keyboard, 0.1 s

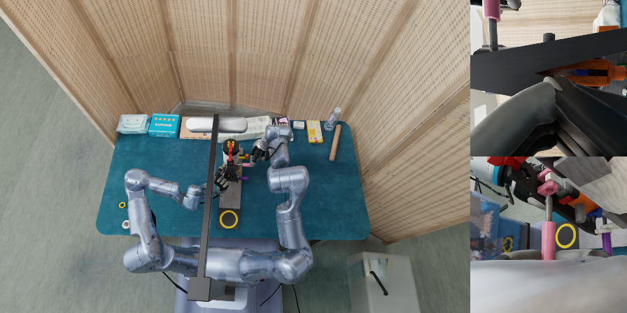R 71 1039 493, -54 62 -56, 3 68 73, 14, tips -9 104 113, -23 115 143, -29 85 92, -45 83 82, -60 78 70. L -53 1096 509, 30 -9 95, 0 100 10, 12, tips -3 96 109, 16 108 140, 19 65 66, 34 65 59, 50 71 53. Camera 1322, 0 89 46, 100 0 0

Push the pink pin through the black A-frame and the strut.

R> x14 L> x12
